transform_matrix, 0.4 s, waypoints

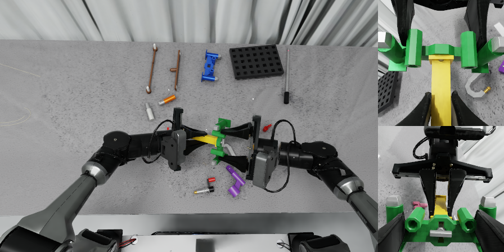R 246 -36 148, 19 96 -21, 72 1 69, 66. L 275 19 116, 22 -93 -31, -78 3 -63, 18. Camera 61 52 740, 37 0 -93, 2 -100 0
right matrix: -0.667 0.720 0.192 0.246 0.285 0.008 0.959 -0.036 0.688 0.694 -0.210 0.148; gripper: 0.066
left matrix: -0.593 -0.776 0.216 0.275 -0.374 0.028 -0.927 0.019 0.713 -0.630 -0.307 0.116; gripper: 0.018

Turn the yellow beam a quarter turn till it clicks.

right matrix: -0.665 0.722 0.194 0.246 0.285 0.005 0.959 -0.036 0.691 0.692 -0.209 0.148; gripper: 0.030
left matrix: -0.593 -0.776 0.216 0.275 -0.374 0.027 -0.927 0.019 0.713 -0.630 -0.307 0.116; gripper: 0.000
